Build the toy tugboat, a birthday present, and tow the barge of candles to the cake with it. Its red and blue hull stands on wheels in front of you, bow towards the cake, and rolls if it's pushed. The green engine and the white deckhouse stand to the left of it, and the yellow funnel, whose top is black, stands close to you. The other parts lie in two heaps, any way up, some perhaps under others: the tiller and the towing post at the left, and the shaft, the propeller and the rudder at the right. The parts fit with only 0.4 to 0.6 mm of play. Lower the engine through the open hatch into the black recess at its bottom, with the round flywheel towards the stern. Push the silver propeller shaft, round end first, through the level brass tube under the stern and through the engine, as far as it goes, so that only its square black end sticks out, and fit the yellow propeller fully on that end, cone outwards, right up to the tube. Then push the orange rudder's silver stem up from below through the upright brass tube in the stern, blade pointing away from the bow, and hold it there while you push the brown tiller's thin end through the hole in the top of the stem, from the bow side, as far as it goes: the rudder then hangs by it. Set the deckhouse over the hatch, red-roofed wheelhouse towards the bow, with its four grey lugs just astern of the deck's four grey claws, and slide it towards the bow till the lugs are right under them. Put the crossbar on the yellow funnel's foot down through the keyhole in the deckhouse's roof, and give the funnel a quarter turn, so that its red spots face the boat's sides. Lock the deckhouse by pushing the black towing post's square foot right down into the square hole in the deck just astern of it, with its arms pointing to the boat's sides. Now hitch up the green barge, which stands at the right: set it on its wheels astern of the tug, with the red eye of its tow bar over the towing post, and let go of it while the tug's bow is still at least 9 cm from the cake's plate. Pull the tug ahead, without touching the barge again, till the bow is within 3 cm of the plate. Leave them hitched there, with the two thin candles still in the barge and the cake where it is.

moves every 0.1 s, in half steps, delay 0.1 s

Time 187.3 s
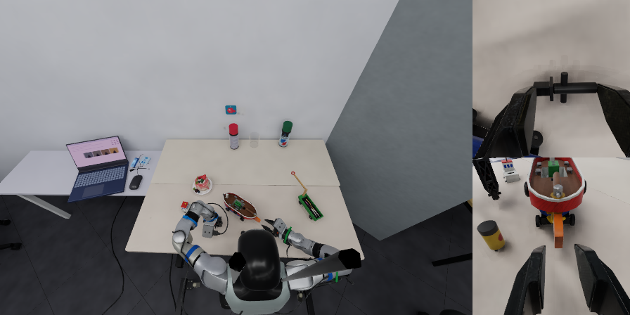C551 R527737329422529555558501582028e590696278 L465746328510599498401510511055e440688297

L519490494489436485490
L519492494489430485490
L522494493487428484490
L522492496489428485490
L521490498489430485490
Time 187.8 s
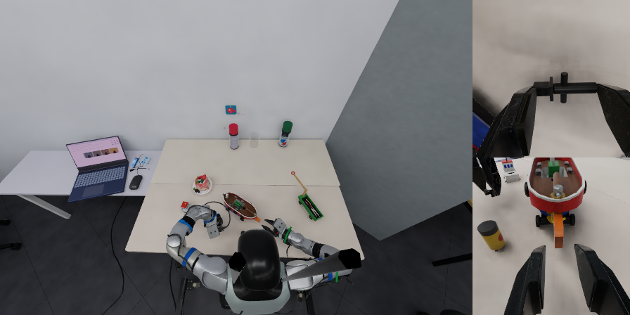C551 R527737329422529555558501582028e590696278 L468744326521598498410518459055e436686292

L521490498490430483490
L520490499490428483490
L522488501491428484490
L520488502491428484490
L519490501490428486490
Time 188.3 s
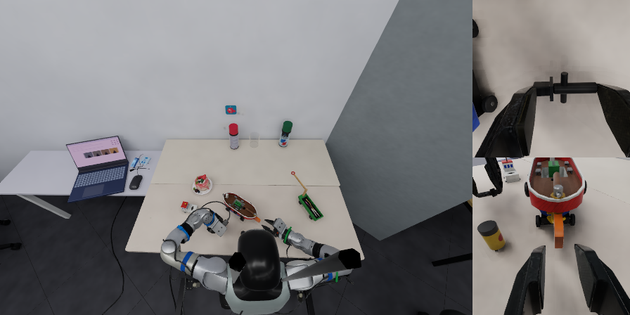C551 R527737329422529555558501582028e590696278 L471743325531595503447520418055e433684287

L516492501490428486490
L514492500490428486490
L512494501489428488490
L512494501489428488490
L511496498489428488490
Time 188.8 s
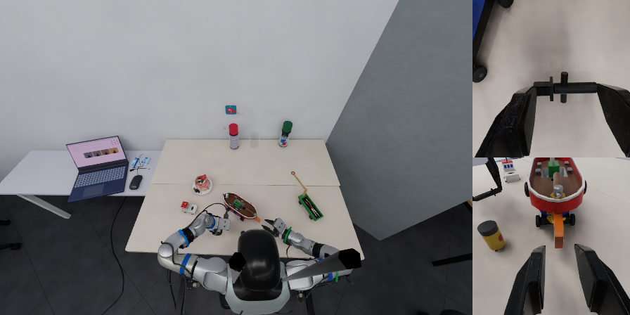C551 R527737329422529555558501582028e590696278 L475742324536592513500514401055e432684284

L512498496489428488490
L512502496489430488490e502528501
L512506496489430488490e503538502
L510506502491430489490
L507502507492428490490
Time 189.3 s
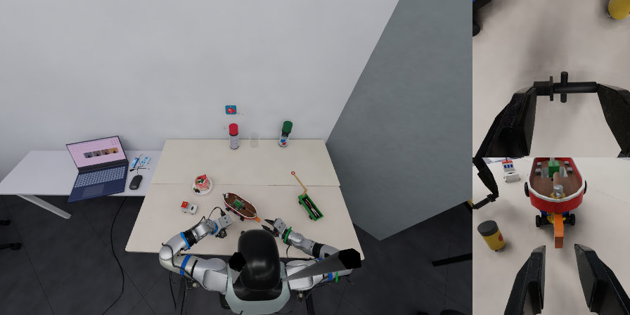C551 R527737329422529555558501582028e590696278 L477744323534591524553503415055e433688284

L508510503492436490490
L506514502492444490490
L505524506497464493490
L502534511502478497490
L498524513506490499490
